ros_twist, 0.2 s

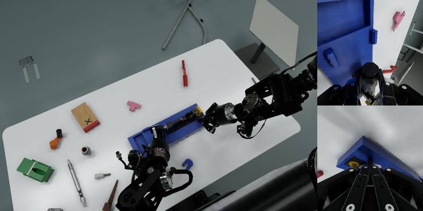R 352 -140 36, 36 37 -86, -71 71 0, 0. L 380 33 65, 65 -40 -64, 71 2 71, 32. Camera 136 167 847, 40 -20 -89, -45 -89 0

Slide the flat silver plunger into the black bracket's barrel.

right_twist: {linear: {x: 0.000, y: 0.000, z: 0.000}, angular: {x: 0.00, y: 0.00, z: 0.00}}
right_gripper: {position: 0.000}
left_twist: {linear: {x: -0.001, y: -0.024, z: 0.002}, angular: {x: 0.00, y: 0.00, z: 0.00}}
left_gripper: {position: 0.000}
